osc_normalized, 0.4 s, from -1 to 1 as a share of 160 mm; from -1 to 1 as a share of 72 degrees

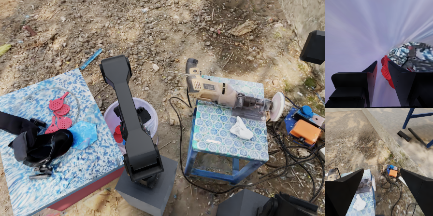R 352 -168 278, 76 0 -65, 1 -100 2, 86. L 246 381 -239, 51 41 -76, -35 -71 -62, 24. Camera -131 70 639, 48 19 -86, 38 -93 0

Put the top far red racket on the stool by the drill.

[0.000, 0.000, 0.000, 0.000, 0.000, 0.000, -1.00, -0.001, -0.036, 0.419, 0.000, 0.000, 0.000, 0.44]
